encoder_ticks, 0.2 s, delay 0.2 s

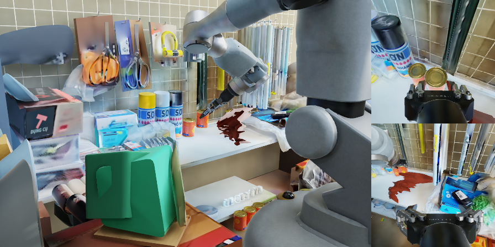R joints -111 76 71 137 17 -33 -40, 296 -317 186, 76 25 -60, 30 -95 -1, 104. L joints -14 -86 78 -79 -121 -27 -87, 577 -2 87, 66 31 -69, 43 -90 1, 55. Camera -462 875 394, 78 -58 -24, -60 -80 0
780,2917,2860,3602,2246,1672,1595,104,1889,1072,2931,1150,673,1737,1064,55

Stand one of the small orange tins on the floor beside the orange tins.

780,2917,2860,3602,2246,1672,1595,104,1860,1191,2976,939,711,1739,1080,45
